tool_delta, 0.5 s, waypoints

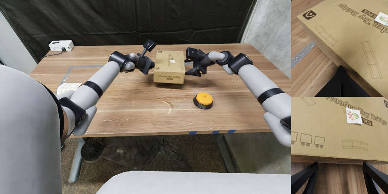R 204 420 605, -62 65 43, 10 -48 87, 66. L 39 426 628, 65 53 54, 62 3 -78, 0. Base. Camera 507, 0 72 69, 100 0 0

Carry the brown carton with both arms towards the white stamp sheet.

R500500500500500500499 L500500500 B497525497
